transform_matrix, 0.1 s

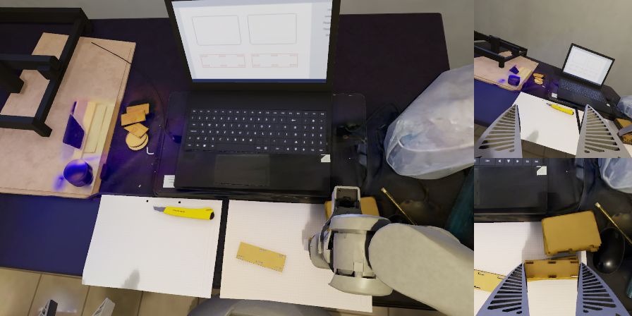R 536 -156 39, 20 1 -98, 5 -100 0, 98. L 353 260 202, 93 0 -38, 13 -94 32, 119. Camera 377 -95 812, 39 20 -90, 15 -98 -15
right matrix: 0.978 0.048 0.203 0.536 0.047 -0.999 0.007 -0.156 0.203 0.002 -0.979 0.039; gripper: 0.098
left matrix: 0.355 0.128 0.926 0.353 0.342 -0.940 -0.001 0.260 0.870 0.317 -0.377 0.202; gripper: 0.119

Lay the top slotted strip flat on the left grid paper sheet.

right matrix: 0.978 0.048 0.203 0.536 0.048 -0.999 0.007 -0.156 0.203 0.002 -0.979 0.039; gripper: 0.092
left gripper: 0.116
